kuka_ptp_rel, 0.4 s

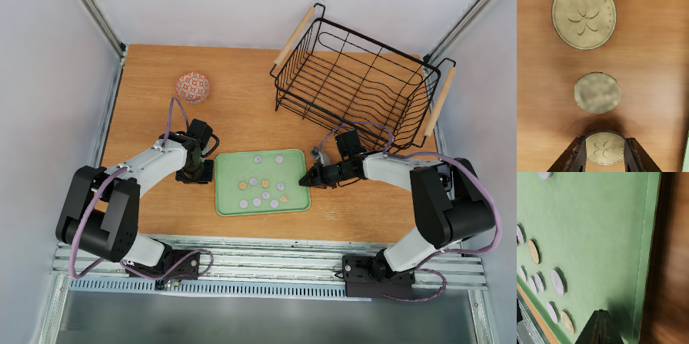R joints 18 106 45 -18 -47 16, 250 -95 13, -9 74 -67, 7 -67 -74, 0. L joints -17 96 50 -45 0 -19, 248 225 18, -1 0 -100, 1 -100 0, 24. Camera 16 48 823, 31 0 -95, 3 -100 1

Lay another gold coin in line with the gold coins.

R: PTP_REL {A1 -0.03, A2 -0.01, A3 -0.08, A4 0.10, A5 -0.10, A6 -0.02}
L: PTP_REL {A1 0.04, A2 -0.09, A3 0.19, A4 -0.32, A5 0.02, A6 0.04}
L: GRIP(36.1)
